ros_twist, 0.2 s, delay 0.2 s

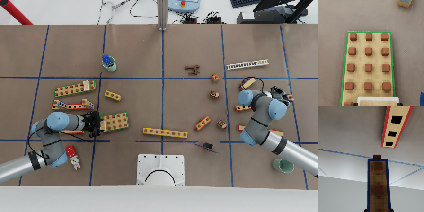R 419 -671 148, 12 -91 -40, 98 18 -10, 32. L 286 342 53, 5 -32 -95, -98 -19 1, 58. Camera 143 -10 1103, 24 2 -97, 1 -100 -2

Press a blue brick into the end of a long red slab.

right_twist: {linear: {x: -0.002, y: 0.002, z: -0.009}, angular: {x: 0.00, y: 0.04, z: 0.01}}
right_gripper: {position: 0.000}
left_twist: {linear: {x: 0.003, y: -0.001, z: -0.003}, angular: {x: 0.32, y: 0.07, z: 0.00}}
left_gripper: {position: 0.000}
